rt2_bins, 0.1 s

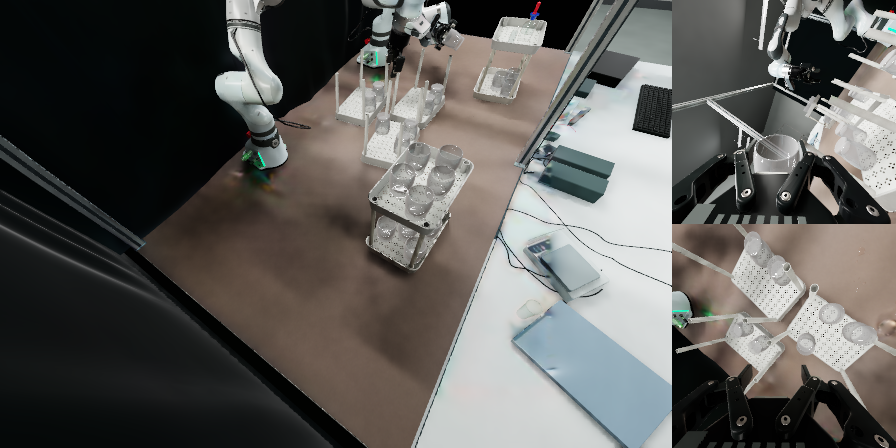R 365 -86 308, -25 13 -96, 64 -72 -26, 79. L 431 403 267, 40 -87 29, -31 -43 -85, 69. Camera 854 -1148 861, -37 44 -82, 83 56 -7

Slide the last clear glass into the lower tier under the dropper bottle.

0 129 119 116 116 120 134 26 139 143 117 118 143 147 171
